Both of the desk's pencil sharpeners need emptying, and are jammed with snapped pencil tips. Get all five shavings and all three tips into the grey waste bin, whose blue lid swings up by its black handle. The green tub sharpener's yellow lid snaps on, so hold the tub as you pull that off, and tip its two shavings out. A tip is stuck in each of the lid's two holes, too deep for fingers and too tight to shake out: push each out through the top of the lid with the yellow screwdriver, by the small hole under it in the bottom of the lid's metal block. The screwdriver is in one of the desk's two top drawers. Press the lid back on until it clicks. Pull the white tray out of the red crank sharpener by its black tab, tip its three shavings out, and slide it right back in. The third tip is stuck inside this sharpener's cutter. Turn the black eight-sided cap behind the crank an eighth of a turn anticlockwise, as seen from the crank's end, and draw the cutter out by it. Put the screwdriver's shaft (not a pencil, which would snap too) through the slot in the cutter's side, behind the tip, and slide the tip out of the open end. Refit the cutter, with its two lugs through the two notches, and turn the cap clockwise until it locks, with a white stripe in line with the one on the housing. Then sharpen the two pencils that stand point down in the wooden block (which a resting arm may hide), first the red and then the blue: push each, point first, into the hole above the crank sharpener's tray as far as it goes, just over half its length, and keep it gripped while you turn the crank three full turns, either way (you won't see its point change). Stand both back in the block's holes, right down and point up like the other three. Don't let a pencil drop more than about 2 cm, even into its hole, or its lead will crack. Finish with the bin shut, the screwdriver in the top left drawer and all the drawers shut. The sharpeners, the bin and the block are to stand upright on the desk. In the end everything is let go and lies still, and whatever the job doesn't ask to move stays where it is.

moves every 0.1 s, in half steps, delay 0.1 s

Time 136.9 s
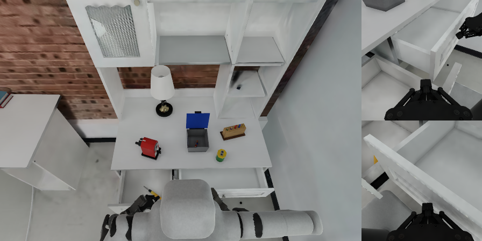C556 R535818329445559560574501567000e632728279 L472801320576535555557504418000e417739214

R499494562504514500500 L474540459492494506500
R498490580506516500500 L467552448488492509500
R499490558506510502500 L478540461490496506500
R501490560506512502500 L476548455488496509500
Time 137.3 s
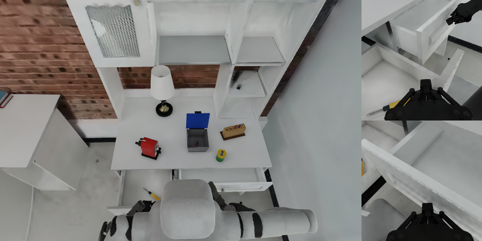C556 R534818338451559564580501561000e631732281 L469805315573539557561503420000e419735211

R500500500500500500500 L500500500500500500500
R500500500500500500500 L500500500500500500500
R502504496 L498502500
R498496510 L496502496
